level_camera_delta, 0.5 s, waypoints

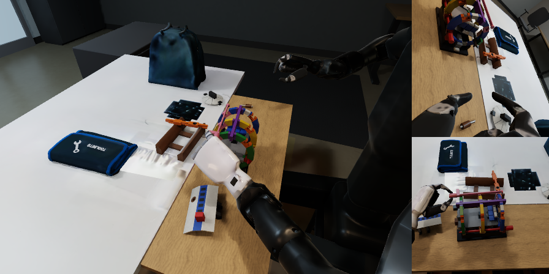R 265 388 828, -78 46 -42, -61 -68 40, 26, tips 9 92 176, 9 138 189, -6 89 119, -24 94 123, -44 99 121. L 24 417 502, -10 33 94, -69 -70 17, 14, tips -13 106 175, -12 145 178, 3 103 116, 23 104 115, 41 111 118. Camera 570, 0 63 77, 100 0 0

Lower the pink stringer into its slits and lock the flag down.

R500500500500500500504i500499500r500500500 L500507499499500500486t500500500i500500500
